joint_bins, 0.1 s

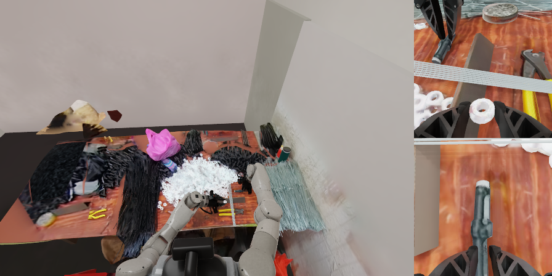R joints -24 -59 21 -29 -8 -9 75, 531 -323 21, -1 20 -98, 100 4 0, 12. L joints 61 -85 -49 -68 7 19 -49, 444 -168 35, 15 -82 -56, -99 -14 -5, 22. Camera -70 -45 1189, 70 -2 -72, -4 -100 -1

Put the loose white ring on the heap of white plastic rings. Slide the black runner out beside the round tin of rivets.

126 135 131 123 131 140 127 0 127 125 123 129 128 138 134 0
